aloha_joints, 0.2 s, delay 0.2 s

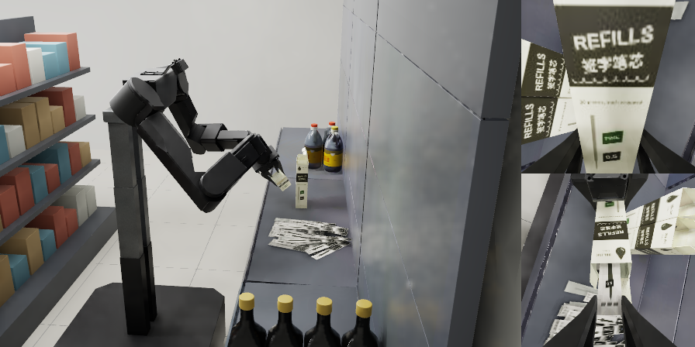R joints -45 17 55 -99 -18 50 59, 420 46 181, 38 50 -78, 79 26 55, 24. L joints 12 -35 -22 102 -4 -41 -35, 435 195 94, 65 -33 -68, -76 -28 -59, 46. Camera 558 -1766 840, -10 93 -34, 99 10 0
[0.208, -0.605, -0.381, 1.777, -0.073, -0.715, -0.613, 0.46, -0.784, 0.301, 0.962, -1.721, -0.310, 0.873, 1.027, 0.24]

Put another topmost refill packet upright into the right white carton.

[0.208, -0.605, -0.381, 1.777, -0.073, -0.715, -0.613, 0.42, -0.778, 0.267, 0.975, -1.683, -0.293, 0.860, 1.023, 0.39]
